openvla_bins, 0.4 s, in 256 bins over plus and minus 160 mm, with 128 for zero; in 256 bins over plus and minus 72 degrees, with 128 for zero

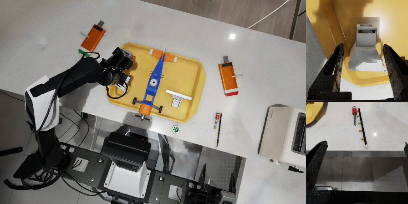R 251 268 673, 28 -86 43, 96 30 -2, 101. L -131 -112 742, 11 -16 98, 86 50 -2, 49. Camera 810, -1 -9 -100

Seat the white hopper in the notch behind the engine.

128 128 128 128 128 128 255 130 127 137 127 127 129 121
